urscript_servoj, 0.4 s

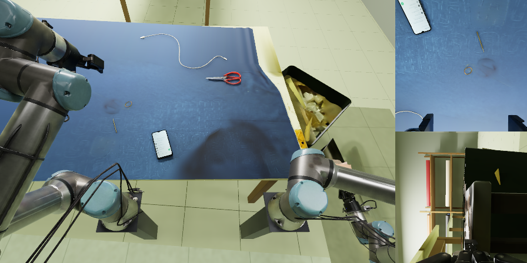R joints -21 -6 86 -80 -25 -270, 214 -838 -273, 100 7 0, 0 0 -100, 0. L joints 72 -127 111 -104 -82 -16, 377 403 426, 50 -2 -87, 0 100 -2, 88. Camera -178 38 921, 53 -1 -85, 0 -100 1
servoj([-0.3708, -0.1111, 1.5070, -1.3916, -0.4344, -4.7177]) # right
rq_move(255) # right
servoj([1.2526, -2.2087, 1.9410, -1.8146, -1.4378, -0.2868]) # left
rq_move(0) # left

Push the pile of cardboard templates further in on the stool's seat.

servoj([-0.4094, -0.3537, 1.8173, -1.8981, -0.5149, -4.3219]) # right
rq_move(139) # right
